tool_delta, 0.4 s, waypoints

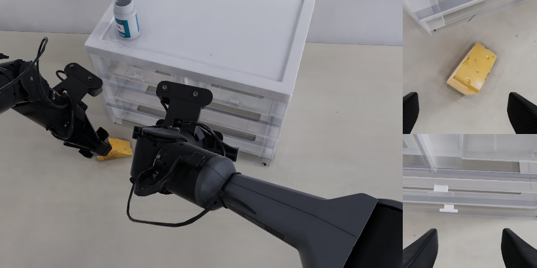R -13 573 353, 18 78 60, 96 -1 -27, 55. L -208 626 388, 22 95 20, 76 -4 -64, 78. Camera 706, 0 85 53, 100 0 0

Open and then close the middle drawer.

R487466518500501504501 L496499495485523550494
